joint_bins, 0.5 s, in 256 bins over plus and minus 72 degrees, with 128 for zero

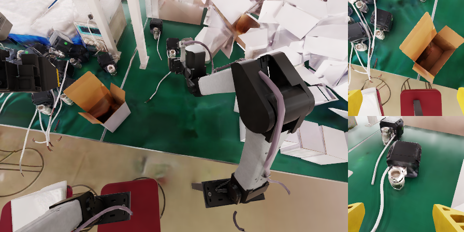R joints 14 120 64 35 6 2, 548 -110 89, 92 13 -36, 14 -99 0, 68. L joints 12 77 98 -84 5 12, 276 273 305, 46 1 -89, -1 -100 -1, 94. Camera 55 2 553, 41 -10 -91, -12 -99 5

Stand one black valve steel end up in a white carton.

131 160 169 119 139 133 184 128 128 128 128 128 128 255
